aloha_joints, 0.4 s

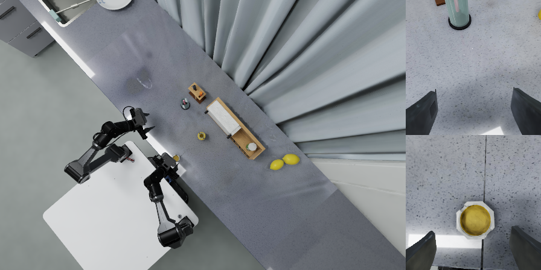R joints 72 99 -76 -33 60 81, 211 39 65, 52 9 -85, 14 -99 -2, 61. L joints 10 57 -52 -21 53 29, 269 274 140, 64 -18 -74, -27 -96 0, 69. Camera 358 -55 1299, 6 7 -100, 75 -66 0
[0.172, 0.986, -0.903, -0.371, 0.922, 0.511, 0.66, 1.260, 1.724, -1.334, -0.569, 1.042, 1.411, 0.58]

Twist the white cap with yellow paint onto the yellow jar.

[0.172, 0.986, -0.903, -0.371, 0.922, 0.511, 0.66, 1.242, 1.747, -1.312, -0.581, 1.008, 1.426, 0.59]
